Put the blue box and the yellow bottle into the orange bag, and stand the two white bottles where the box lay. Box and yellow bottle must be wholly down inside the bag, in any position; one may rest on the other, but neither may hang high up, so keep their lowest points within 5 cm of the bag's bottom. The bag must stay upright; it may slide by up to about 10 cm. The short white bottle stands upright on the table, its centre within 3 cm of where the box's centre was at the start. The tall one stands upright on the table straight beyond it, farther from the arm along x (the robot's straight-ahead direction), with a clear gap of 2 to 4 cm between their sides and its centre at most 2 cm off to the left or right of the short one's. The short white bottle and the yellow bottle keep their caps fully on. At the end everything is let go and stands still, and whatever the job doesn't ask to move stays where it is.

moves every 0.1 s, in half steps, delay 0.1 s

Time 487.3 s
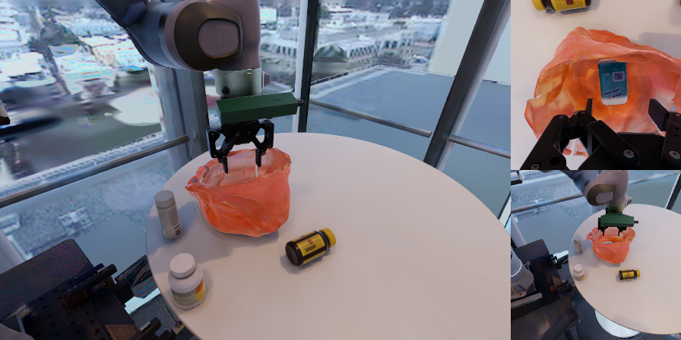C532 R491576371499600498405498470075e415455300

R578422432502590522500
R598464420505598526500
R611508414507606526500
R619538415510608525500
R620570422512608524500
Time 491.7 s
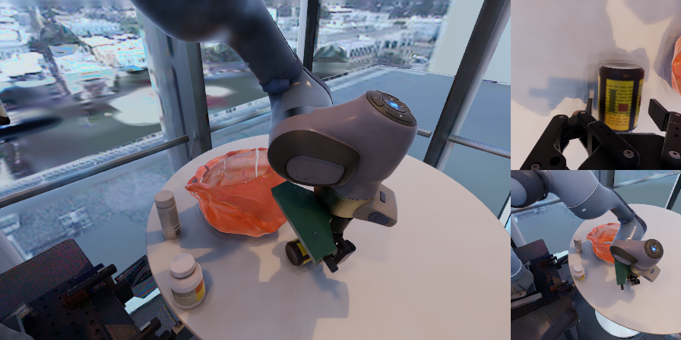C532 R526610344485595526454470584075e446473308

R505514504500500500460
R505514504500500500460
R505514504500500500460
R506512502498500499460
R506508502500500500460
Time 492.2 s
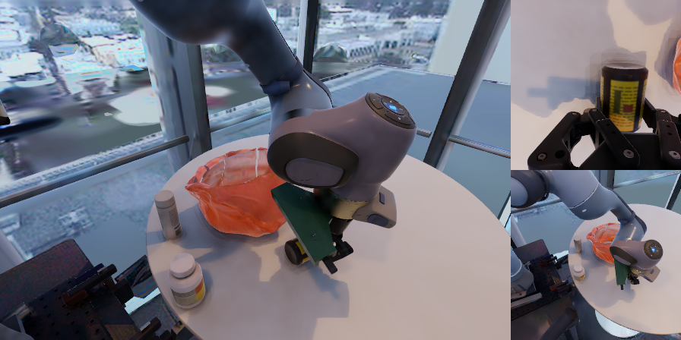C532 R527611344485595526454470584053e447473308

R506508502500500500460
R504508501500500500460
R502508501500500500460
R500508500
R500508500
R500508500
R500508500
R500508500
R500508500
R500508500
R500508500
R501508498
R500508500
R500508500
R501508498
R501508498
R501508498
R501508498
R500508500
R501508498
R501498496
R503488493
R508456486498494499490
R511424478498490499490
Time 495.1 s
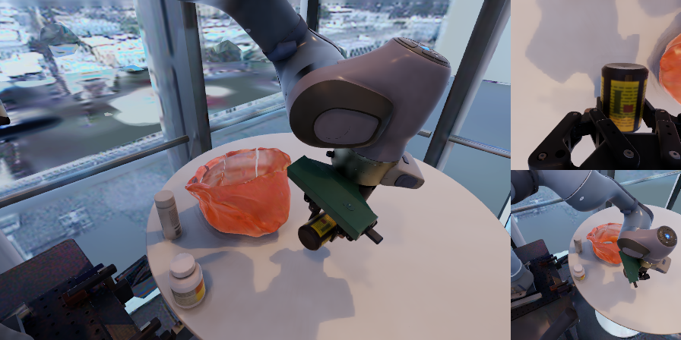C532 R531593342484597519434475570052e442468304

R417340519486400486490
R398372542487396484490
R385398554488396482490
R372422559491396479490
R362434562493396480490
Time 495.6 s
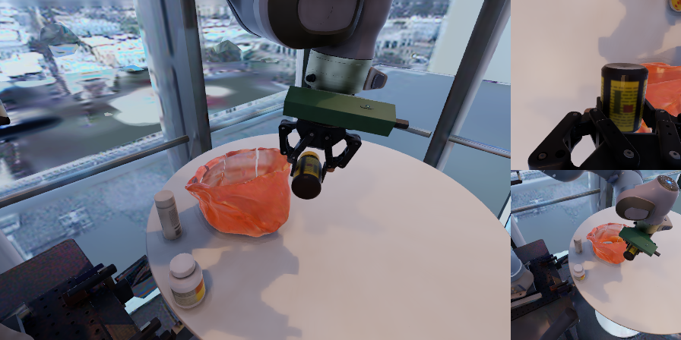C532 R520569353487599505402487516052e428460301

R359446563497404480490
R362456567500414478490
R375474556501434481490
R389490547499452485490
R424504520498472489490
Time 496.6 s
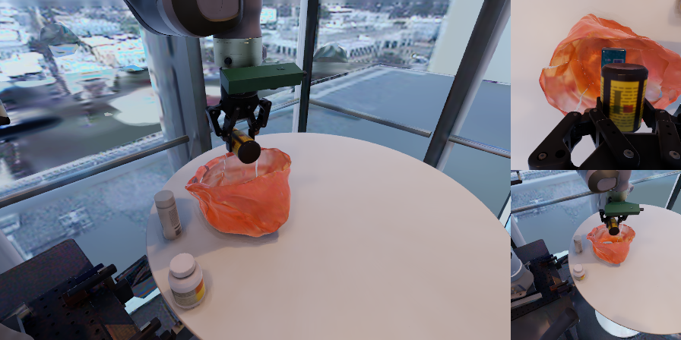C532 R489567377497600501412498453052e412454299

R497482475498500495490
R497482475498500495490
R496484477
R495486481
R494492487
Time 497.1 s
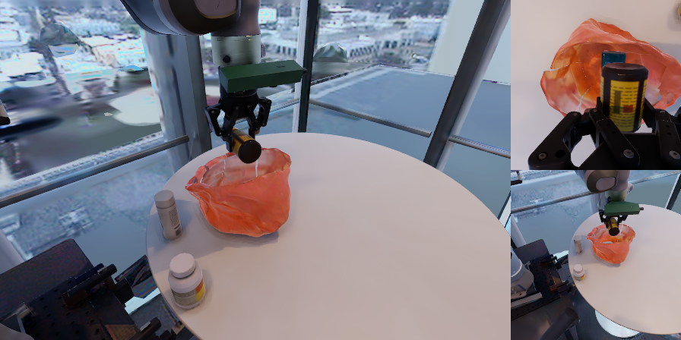C532 R490566375499600500412499453052e411454297

R495496496
hold
R499504504
R500504504
R503504503
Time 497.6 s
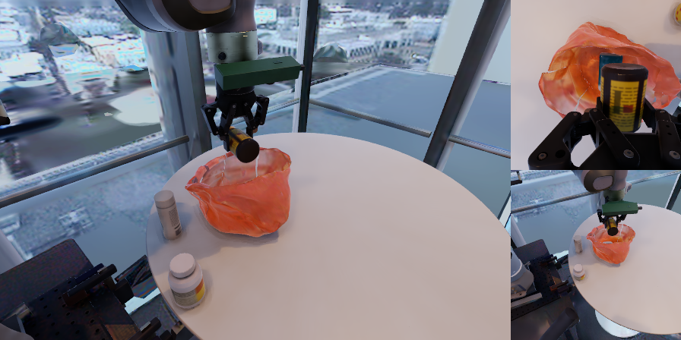C532 R489565373500600500412500453052e409453295

R503502503
R503502503
R503502503
R503502503
R503502503
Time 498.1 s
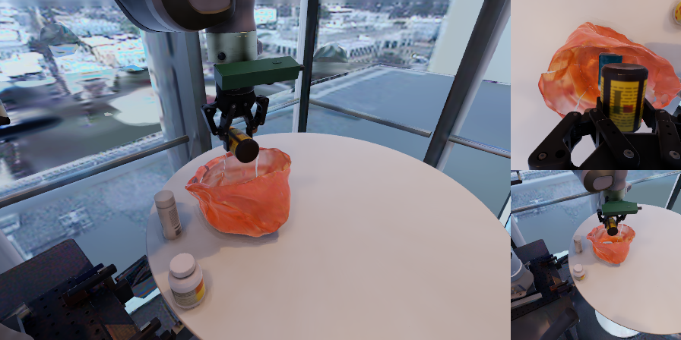C532 R489565373500600500412500453052e409453295

R503502503
R505502504
R505500504
R505498504
R503498503
hold
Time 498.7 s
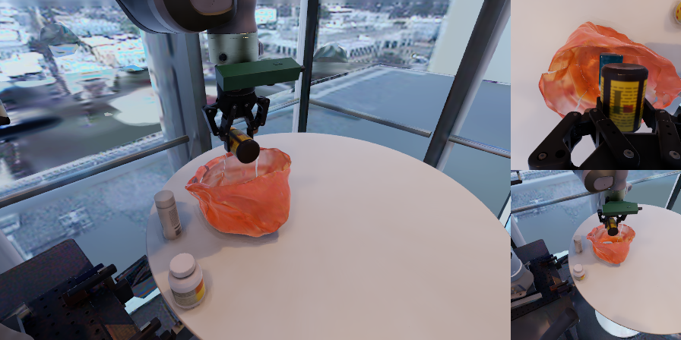C532 R489565374500600500412500453052e410453296

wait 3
R499514497
R499528497
R499560497
R500588500
R500610500
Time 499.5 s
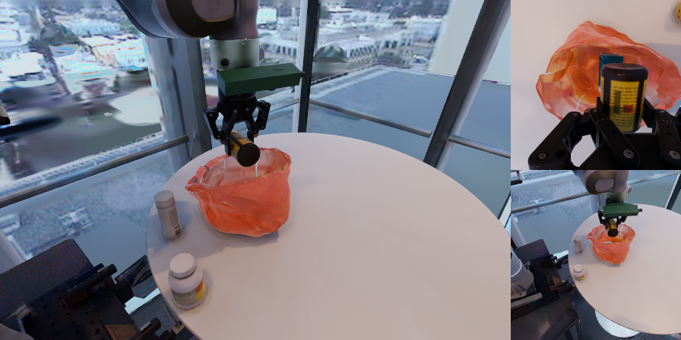C532 R489569374499600499412499453052e412454298

R501620498
R501616498
R501608498
R501592496
R501580496
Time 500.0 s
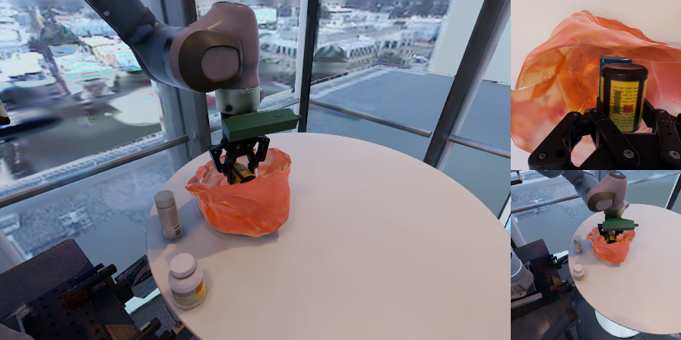C532 R489589374498600498412498453052e420458305

R501562496
R501550496
R501534496
R502524494
R502514494
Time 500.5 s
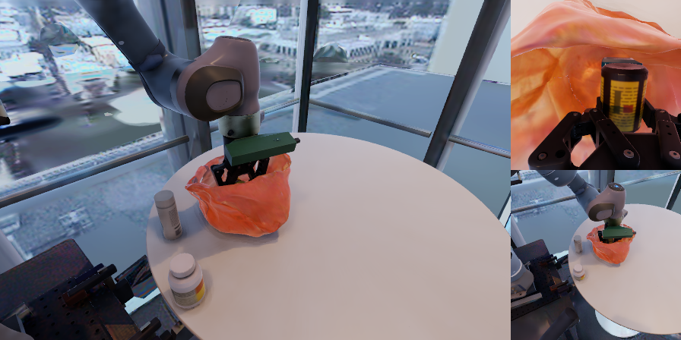C532 R489600374498600498412497453052e425461310

R500506494
R500502494
R500500494
R500500494502500494520
R500500494502500494520
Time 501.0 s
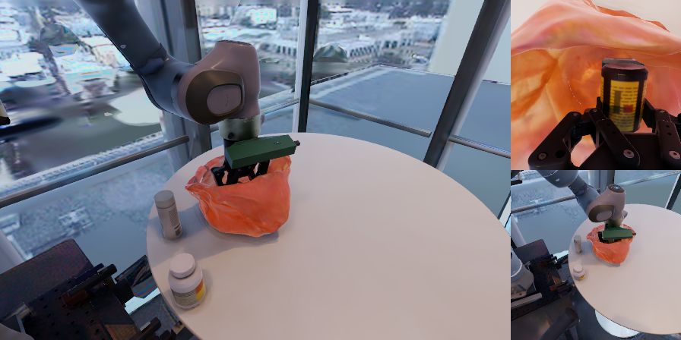C532 R489601374498600498412498453052e426462311

R498500493503500497520
R496500494503500499514
R496498494500500500505
R496496494
R495494496
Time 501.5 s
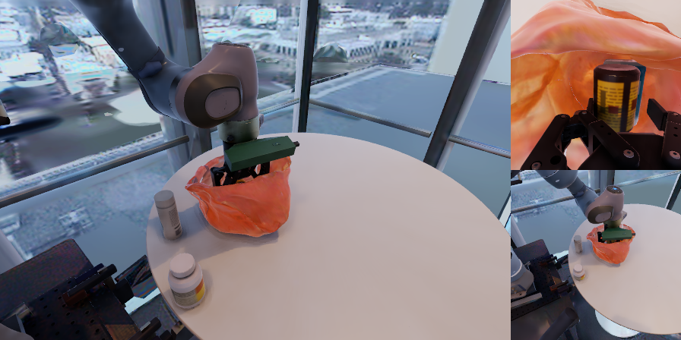C532 R490602374500600499412500453072e425462311

R497496497
R497496497
hold
hold
hold
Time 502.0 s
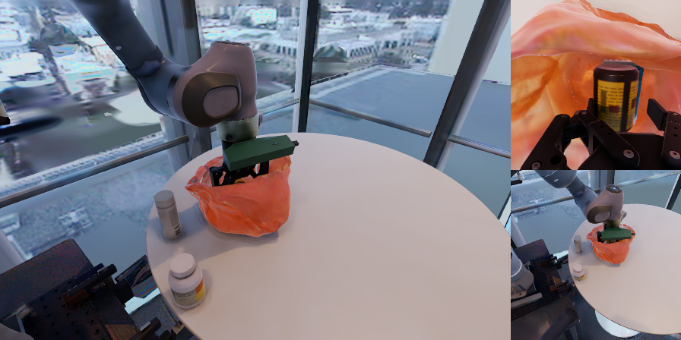C532 R489602374500600500412500453072e425461310

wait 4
R500488500
R500474500
R502438501
R503408503
R503372503503504499500
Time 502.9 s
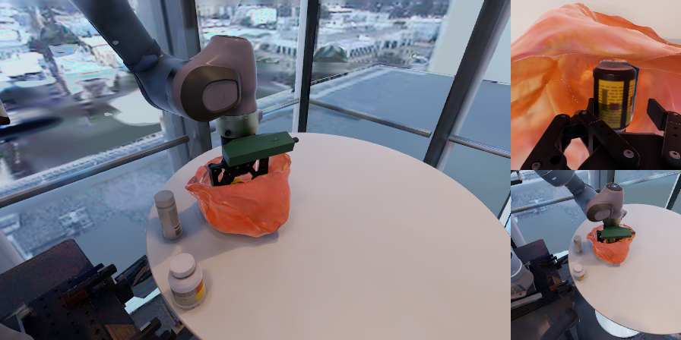C532 R489598373500600499412499453072e422460308

R500348500503508499500
R491348486503522499516
R483356472504532501517
R469398443504544501514
R461436418504552501505
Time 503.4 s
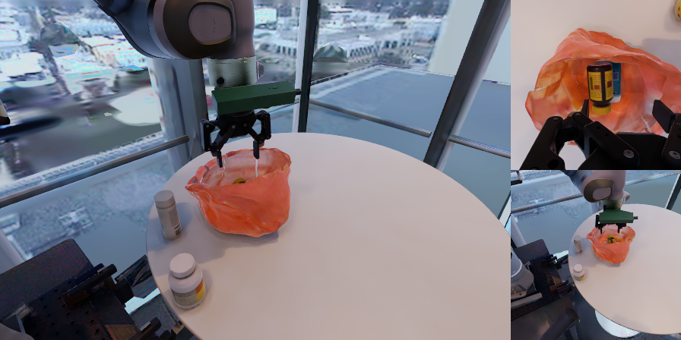C532 R488572370501600498407500462086e411454296

R446486391504564501500
R435522369504576501500
R430546361504580500500
R432558362505582498500
R436566368507576494500
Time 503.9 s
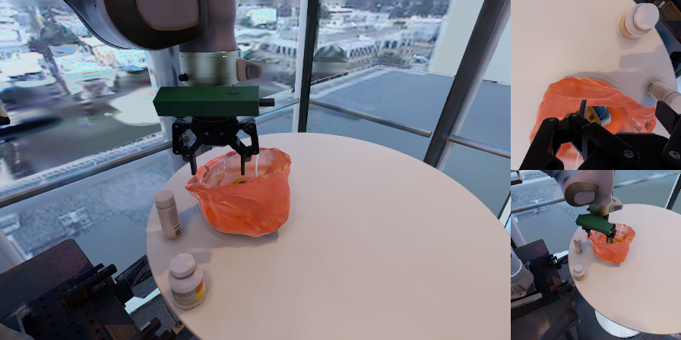C532 R479571348498600496400498505089e397452283

R441568372507570492500
R450562386507552492500
R458554400505536491500
R473538427505522491500
R485524451505512491500
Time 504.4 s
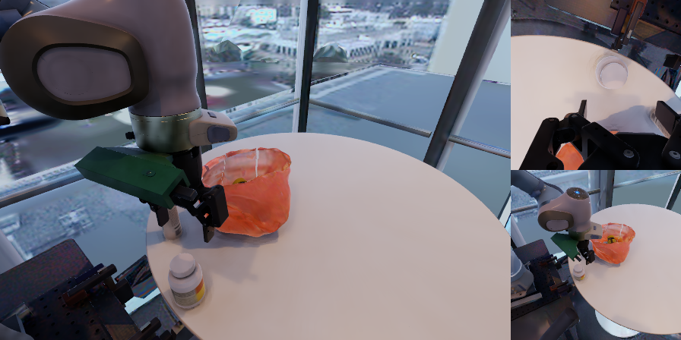C532 R468584324496600498408498540089e385453275

R499510476505506491500
R508502490503504493500
R513496499503502493500
R516496502502502494500
R516496502502502494500
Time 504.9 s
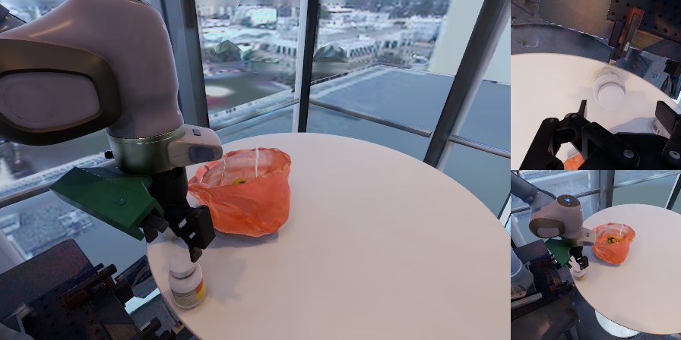C532 R465586320497600498410498543089e380454273

R516498502502502494500
R514498501
R511500500
R504500500
hold
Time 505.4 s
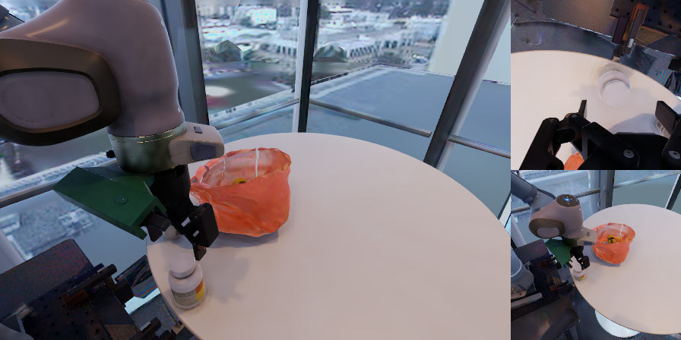C532 R466586320500600499410500544089e380454273

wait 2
R500516500
R497532501
R497556501
R498578499
R498584499
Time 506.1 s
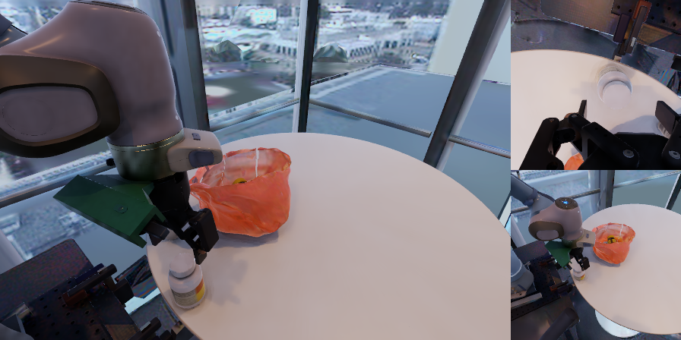C532 R466589320502600500410501544089e383453274

R501584498
R503574499
R504562500
R506546500
R506534500
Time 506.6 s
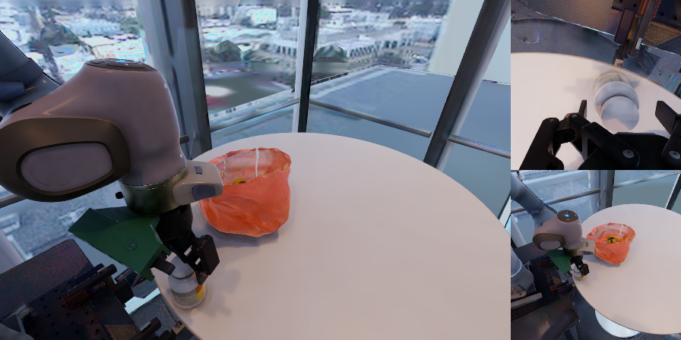C532 R465601320501600500410501544089e395452281

R508520501
R508512501
R510506502
R510504502
R510504502499500502460
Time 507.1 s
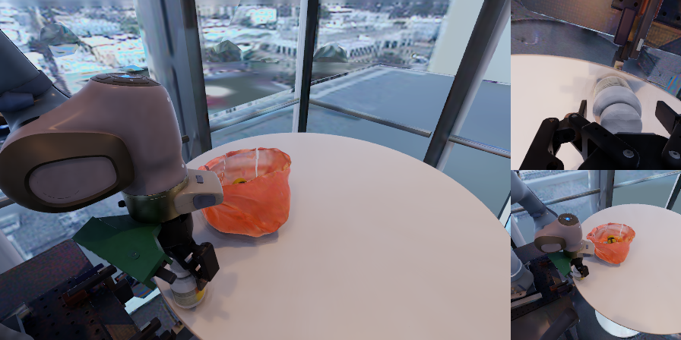C532 R465604320500600500410500544089e400452284

R510504502499500502460
R508504501499500502460
R506504500499500502460
R503504499499500502460
R500504500499500502460
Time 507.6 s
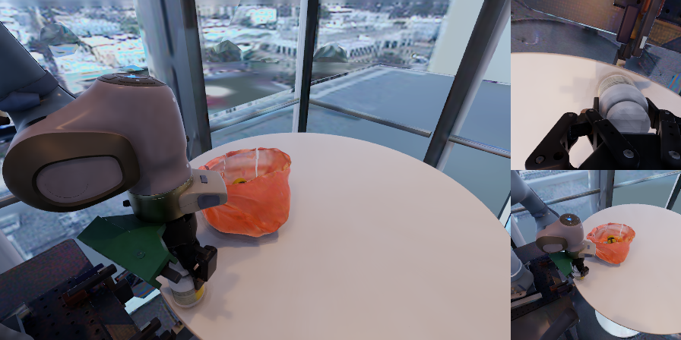C532 R466605320500600500410500544059e401452284

R496502499499500502460
R496502499499500502460
R496502499
R496502499
R496502499
R496502499
R496502499
R496502499
R496502499
R496502499
R496502499
R496502499
R496502499
R496502499
R496502499
R496502499
R496502499
R496502499
R496502499
R496492499
R496480499
R496448499
R496414500
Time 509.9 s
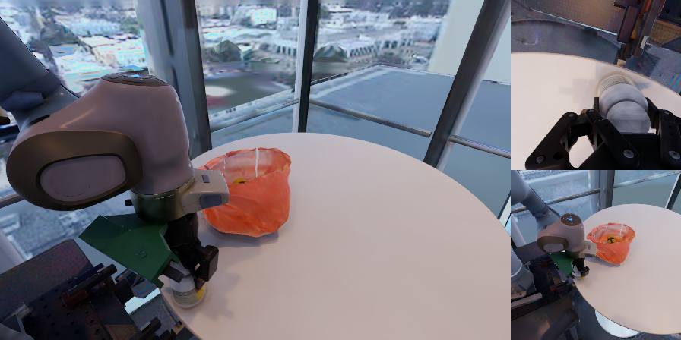C532 R467604320499600499410500544059e400452284

R489372522
R483340543505498493490
R462336580507498492490
R443344607507500492490
R428368629507500494490
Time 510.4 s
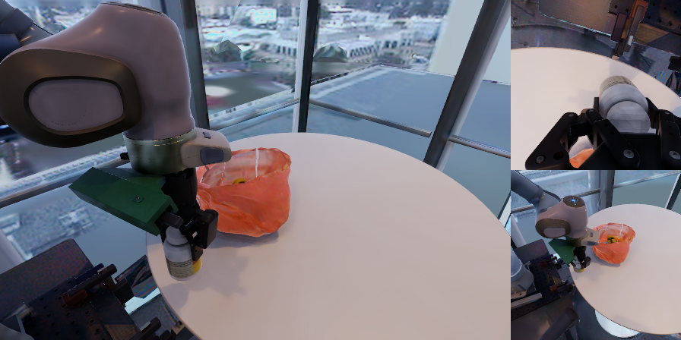C532 R466586324498600497410499544059e386453276

R422390639506500496490
R420412645
R421426647
R420440651
R420452656
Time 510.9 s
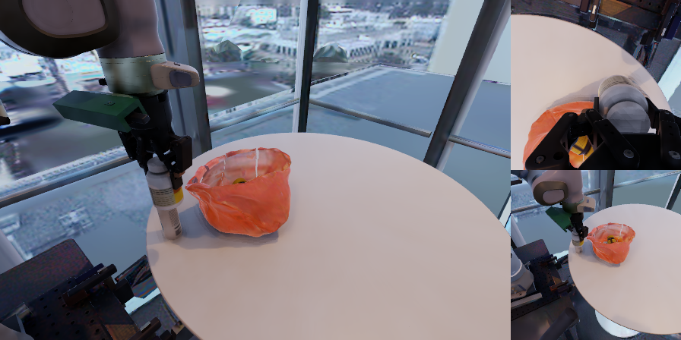C532 R454569349501600499410501543059e379455271

R419476659
R418496661
R424534651
R432566641
R447606614
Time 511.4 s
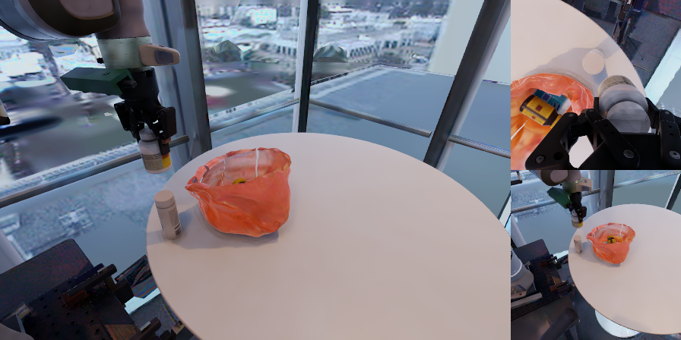C532 R442568374502600499410502543059e387453281

R459632589
R472634560
R481626542
R488592532
R491560524
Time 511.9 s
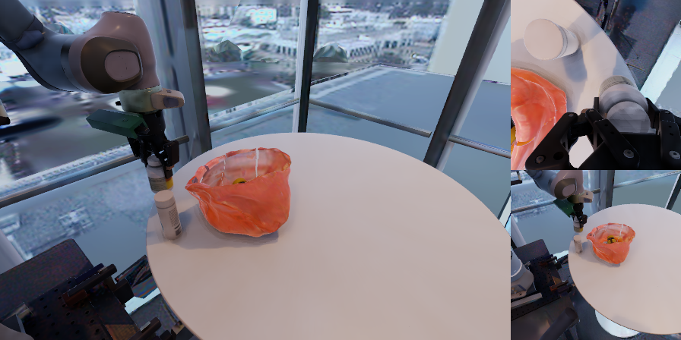C532 R436590386499600498410500544059e402453300

R496522522
R499498519504502495490
R500484517504502495490
R501480513504502495490
R500480511504500495490
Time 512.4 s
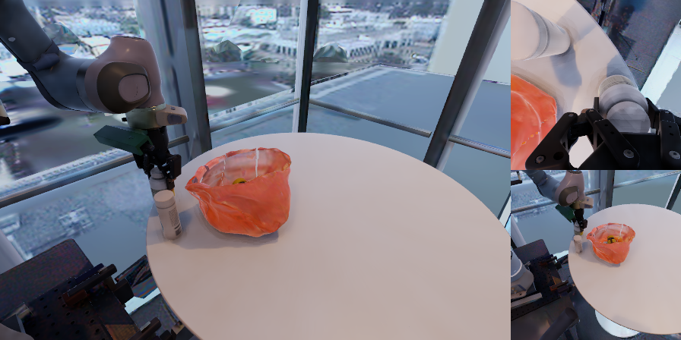C532 R435600387497600498410499544059e409456307

R498480510504500495490
R497482507504500495490
R497484503
R498488499
R500492496
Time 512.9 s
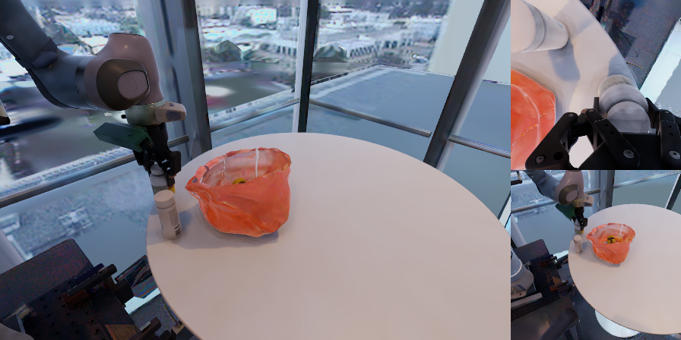C532 R435598389499600499410499544059e408455307

R501496492
R500500489
R499502491
R500502496
hold
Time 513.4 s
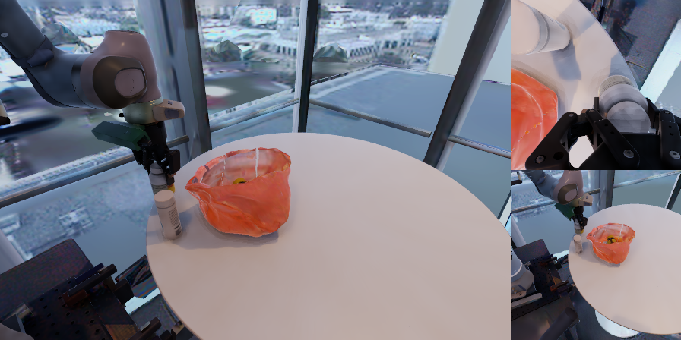C532 R435598388500600500410500544059e407455306

hold
hold
R499510502
R499518502
R499528502
R499536502
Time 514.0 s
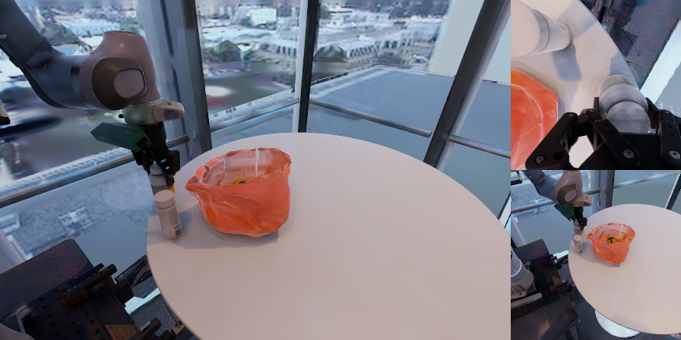C532 R435598388500600500410500544059e407455306

R499538504
R500540506
R502536507
R502532507
R503528508
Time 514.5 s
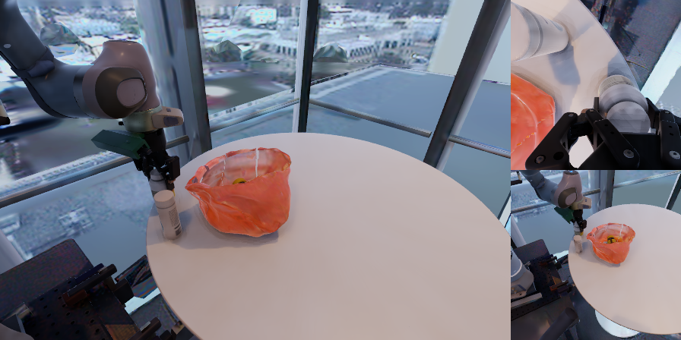C532 R435602388501600500410501543059e409456308

R504524506
R506518507
R506516507
R506514507
R506514507
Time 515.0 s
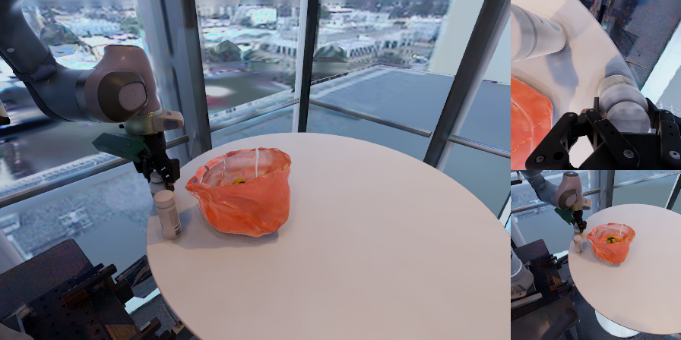C532 R434604388501600500410500543059e410457309

R506512507499502502526
R503510508499500502526
R501506509499500502526
R497502507500500500520
R495502502500500500511
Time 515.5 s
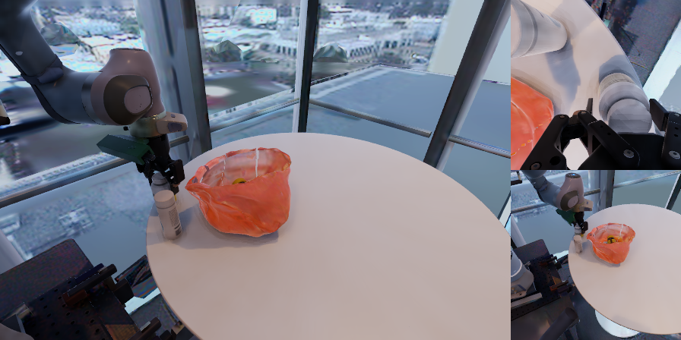C532 R436605388500600500410500544078e412457310

R496500500
R496498499
hold
hold
R501498496
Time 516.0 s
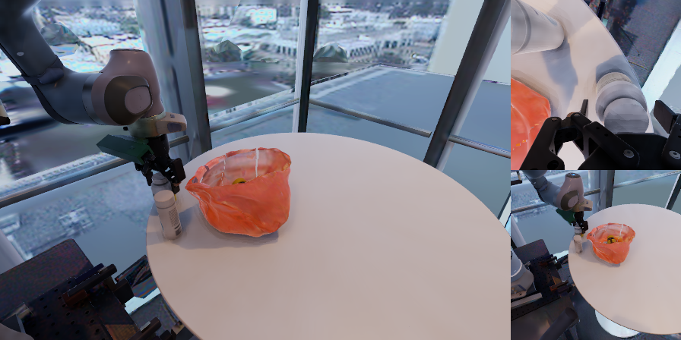C532 R435606389500600500410500544085e412458311

R501498496
hold
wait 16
R499484502
R499470502
R499428497499502502500
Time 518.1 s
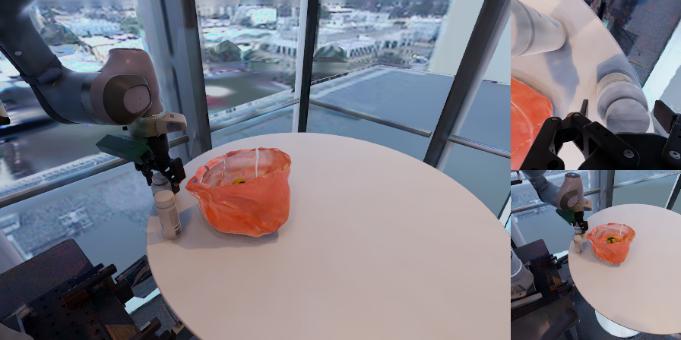C532 R435605389500600501410500544085e411457309

R497390490497506501500
R504368467497512501490
R514360448497518501490
R528390406497524501492
R542424370499528502500
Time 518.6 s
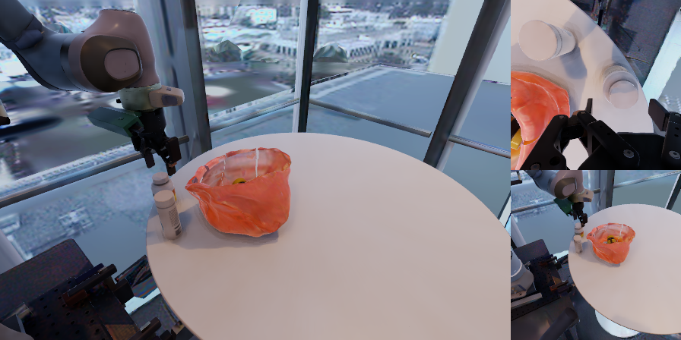C532 R438587386501600501415500553075e400453298

R548462354499526504500
R548486354499520504500
R534496386499512504500
R519500419500504504500
R504498457
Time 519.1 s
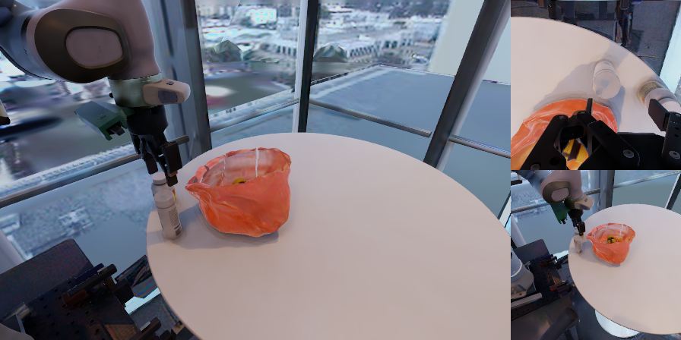C532 R447580363502600500425502566075e388452282

R497496480
R497496492500496504500
R499496497500496506500
R498498499500496506500
R498498499500496506500
